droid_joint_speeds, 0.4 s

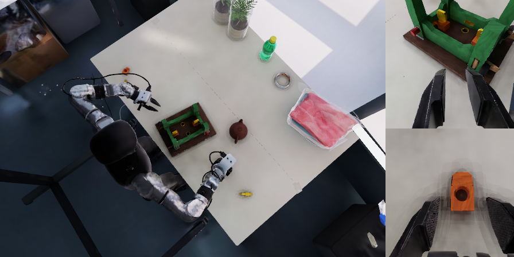R joints -38 -75 56 2 92 28 -12, 322 -246 13, 60 8 -80, 13 -99 -1, 53. L joints 24 85 1 -24 -55 1 -37, 219 148 101, 43 -76 -49, -87 -50 0, 23. Camera 107 -282 1257, 15 21 -97, 79 -61 -1

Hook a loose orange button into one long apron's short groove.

[0.02, -0.01, -0.01, -0.01, -0.01, -0.01, 0.01, 0.87, 0.00, 0.00, 0.00, 0.00, 0.00, 0.00, 0.00, 0.72]
